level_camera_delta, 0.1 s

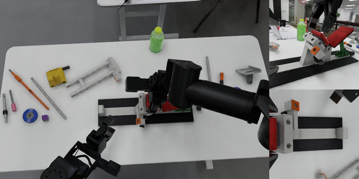R 53 972 337, -27 96 -1, -4 0 100, 74. L -85 991 252, 53 31 79, -8 94 -32, 75. Camera 1107, 0 93 37, 100 0 0

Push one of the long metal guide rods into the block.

R508466502501500500501 L461482519487502522492
